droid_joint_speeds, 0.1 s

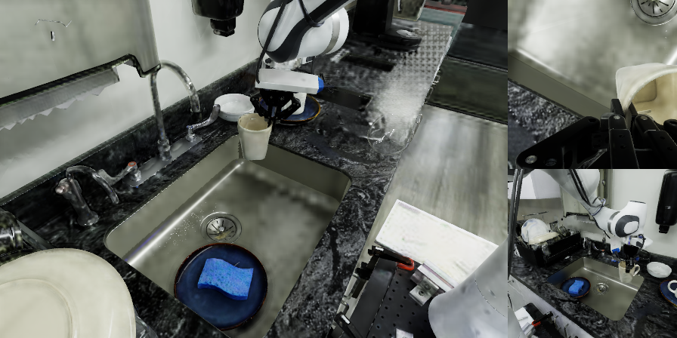R joints -13 13 -1 -121 5 135 37, 565 -131 246, 5 4 -100, 82 57 7, 7. Camera 202 449 673, 44 -62 -65, -79 -61 5

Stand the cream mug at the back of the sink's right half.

[-0.03, 0.50, 0.05, 0.00, 0.06, 0.49, -0.07, 1.00]
